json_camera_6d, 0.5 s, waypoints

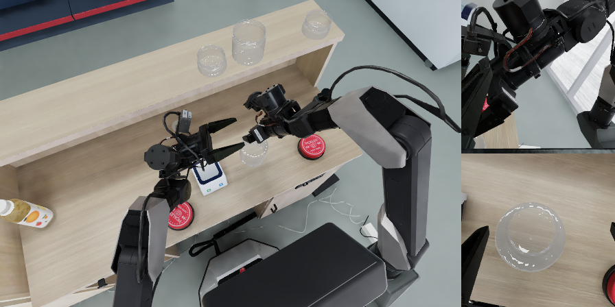R 87 -82 786, -34 -5 94, 77 -59 25, 105. L 8 -53 612, 91 -38 -14, 13 60 -79, 106. Camera 846, 0 -41 -91
{"right": {"position": [0.087, -0.082, 0.786], "rotation": [-0.538, -0.809, -0.236, 0.772, -0.585, 0.246], "gripper": 0.105}, "left": {"position": [0.008, -0.053, 0.612], "rotation": [-0.388, -0.704, -0.596, 0.128, 0.599, -0.791], "gripper": 0.106}}

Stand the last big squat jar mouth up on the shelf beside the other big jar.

{"right": {"position": [0.094, -0.035, 0.800], "rotation": [-0.607, -0.785, -0.121, 0.741, -0.615, 0.270], "gripper": 0.106}, "left": {"position": [0.008, -0.053, 0.612], "rotation": [-0.388, -0.703, -0.596, 0.128, 0.599, -0.790], "gripper": 0.106}}
